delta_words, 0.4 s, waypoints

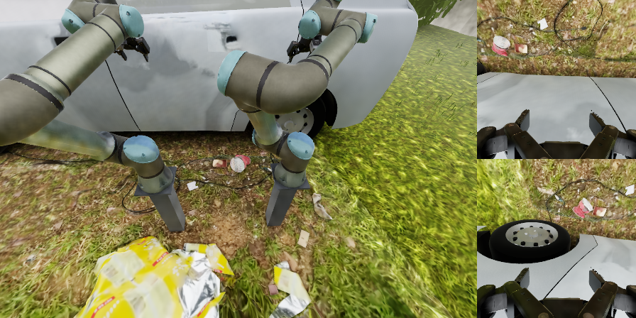R 304 359 984, -6 89 44, -99 1 -15, 88. L -446 348 911, -3 89 45, -100 0 -7, 88. Camera 1248, 2 74 67, 100 -3 0

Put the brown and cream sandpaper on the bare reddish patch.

R left 92 down 110 away 89 tipnear 5 ccw 22 tipright 2
